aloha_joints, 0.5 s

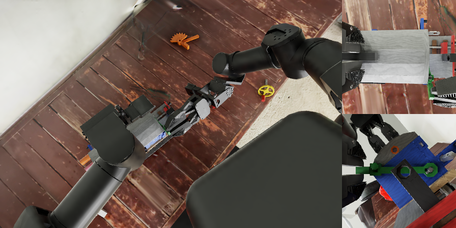R joints -37 -41 85 -53 -136 66 46, 285 -71 172, 15 99 1, -63 10 -77, 14. L joints -62 27 -89 -112 -26 77 -83, 377 62 198, 0 0 -100, -99 16 0, 14. Camera 180 48 953, 18 -20 -96, -75 -66 0
[-1.076, 0.468, -1.556, -1.962, -0.449, 1.342, -1.447, 0.17, -0.643, -0.719, 1.488, -0.932, -2.372, 1.155, 0.810, 0.16]

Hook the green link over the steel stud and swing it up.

[-1.076, 0.466, -1.558, -1.959, -0.450, 1.341, -1.447, 0.00, -0.673, -0.698, 1.521, -0.856, -2.516, 1.268, 0.709, 0.00]
